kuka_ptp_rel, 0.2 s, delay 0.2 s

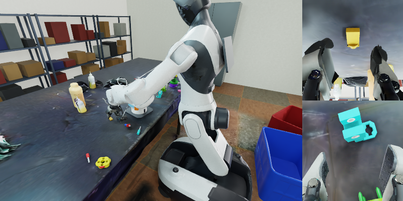R joints 13 -38 -59 -76 -51 -45 -37, 359 -255 82, -9 76 -65, 99 1 -13, 68. L joints 51 -34 -35 -87 -154 -6 44, 470 333 46, 41 -14 -90, 32 95 0, 45. Camera -279 985 684, 46 -75 -47, -85 -53 0

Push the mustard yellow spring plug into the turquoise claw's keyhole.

R: PTP_REL {A1 5.50, A2 2.28, A3 -3.00, A4 -8.30, A5 11.04, A6 6.49, A7 13.31}
R: GRIP(68.7)
L: PTP_REL {A1 0.01, A2 -0.09, A3 -0.03, A4 0.00, A5 -0.08, A6 0.02, A7 0.02}
L: GRIP(45.3)
